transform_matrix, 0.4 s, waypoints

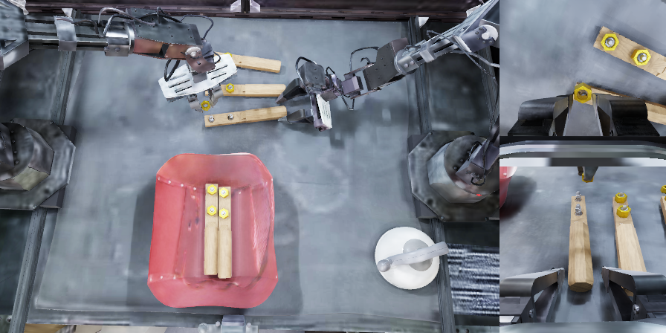R 151 -91 22, -11 84 -52, 99 12 -1, 40. L 136 78 66, -1 0 -100, 43 -90 0, 18. Camera -246 -27 831, 30 1 -95, 3 -100 0
right matrix: -0.052 0.993 -0.109 0.151 0.522 0.121 0.844 -0.091 0.851 -0.013 -0.525 0.022; gripper: 0.040
left matrix: 0.902 0.432 -0.006 0.136 0.432 -0.902 -0.002 0.078 -0.006 -0.001 -1.000 0.066; gripper: 0.018

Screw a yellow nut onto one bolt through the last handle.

right matrix: -0.051 0.993 -0.110 0.150 0.521 0.121 0.845 -0.092 0.852 -0.015 -0.524 0.022; gripper: 0.039
left matrix: 0.906 0.423 0.006 0.118 0.423 -0.906 -0.018 0.067 -0.003 0.019 -1.000 0.055; gripper: 0.000
